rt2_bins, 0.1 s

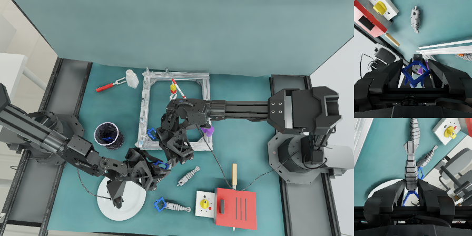R -71 -2 127, -55 -3 -84, -65 -62 44, 20. L -96 31 144, 13 -70 -70, 64 60 -48, 45. Camera -175 -21 802, 36 2 -93, 7 -100 1

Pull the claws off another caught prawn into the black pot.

0 128 127 128 129 128 128 236 128 129 130 128 128 128 127
